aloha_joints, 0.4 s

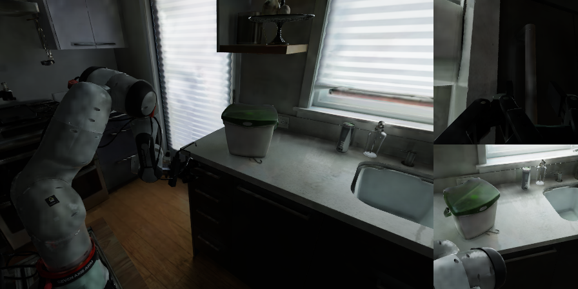R joints 7 35 25 -128 -122 105 52, 605 165 -63, 86 -42 -29, -35 -7 -93, 44. Camera 27 -575 548, 61 66 -44, 73 -68 -1
[0.123, 0.614, 0.439, -2.232, -2.122, 1.840, 0.912, 0.50]

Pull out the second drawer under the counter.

[0.139, 0.578, 0.453, -2.325, -2.076, 1.774, 0.986, 0.50]
